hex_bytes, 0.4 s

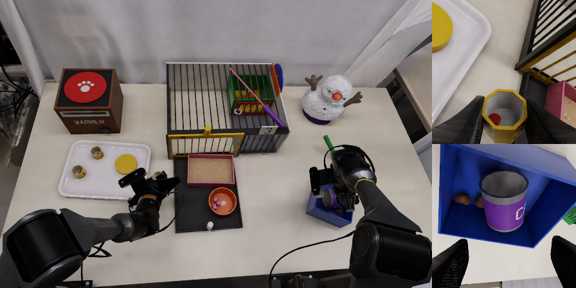R 459 743 284, 44 90 3, 1 -4 100, 74. L -93 799 317, 4 63 77, 84 -44 32, 33. Camera 867, 9 87 48, 99 -10 0

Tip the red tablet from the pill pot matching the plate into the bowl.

80080080080080080042A6A59C579A7406CA717B76
